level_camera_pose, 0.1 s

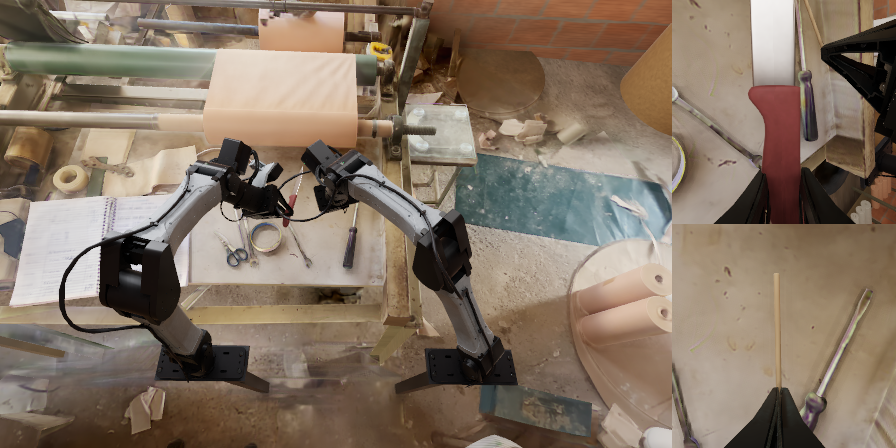R 12 820 491, -5 95 30, 96 -4 28, 2. L -110 779 438, 66 74 8, 74 -64 -21, 20. Camera 927, 2 89 46, 100 -2 0
R503705373495595530596496528002 L473695360566574508574436479020

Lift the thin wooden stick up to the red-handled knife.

R505696371489594531594499533000 L480696361570572506571433480000
